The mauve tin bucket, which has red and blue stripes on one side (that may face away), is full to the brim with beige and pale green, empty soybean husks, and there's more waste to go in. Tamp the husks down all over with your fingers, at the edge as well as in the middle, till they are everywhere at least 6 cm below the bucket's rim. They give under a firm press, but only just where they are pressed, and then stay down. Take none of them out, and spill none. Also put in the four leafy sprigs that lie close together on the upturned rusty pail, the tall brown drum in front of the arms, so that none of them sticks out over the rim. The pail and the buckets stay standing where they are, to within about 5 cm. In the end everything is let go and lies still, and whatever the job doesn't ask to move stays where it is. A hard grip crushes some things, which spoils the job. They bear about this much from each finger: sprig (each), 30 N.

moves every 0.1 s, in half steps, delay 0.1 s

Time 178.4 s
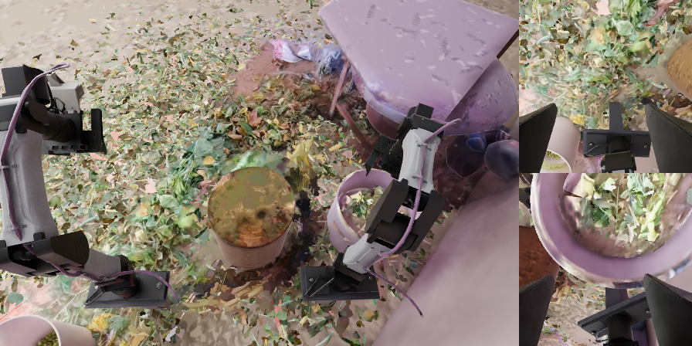C560 R593694362510598516582501442087 L391654360495586551600501507087

hold
hold
hold
hold
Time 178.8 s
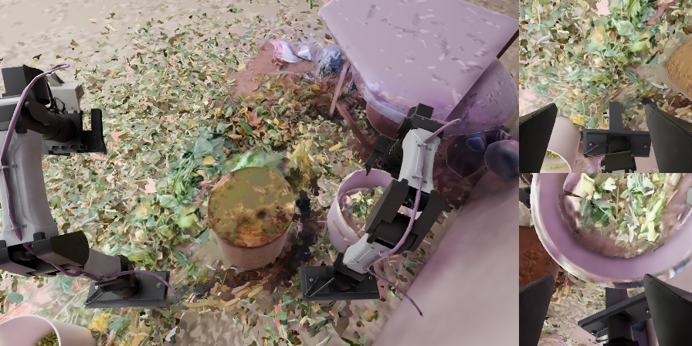C560 R593694362510598516582501442087 L391654360495586551600501507087

hold
hold
hold
hold
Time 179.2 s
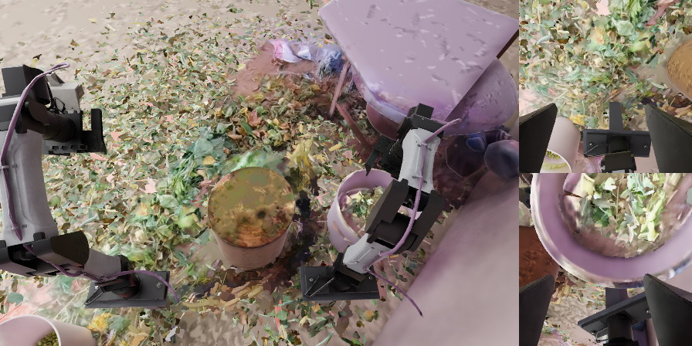C560 R593694362510598516582501442087 L391654360495586551600501507087

done
